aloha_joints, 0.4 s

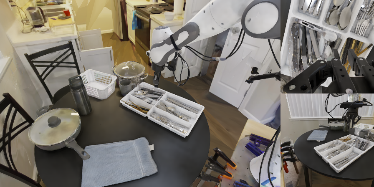R joints -9 31 0 -104 0 136 -33, 649 -113 198, 2 -2 -100, -42 91 -3, 22. Camera 198 559 785, 51 -58 -63, -76 -65 -1
[-0.165, 0.541, -0.004, -1.816, 0.000, 2.381, -0.582, 0.25]

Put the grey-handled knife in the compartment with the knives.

[-0.229, 0.820, 0.050, -1.502, 0.010, 2.356, -0.786, 0.25]
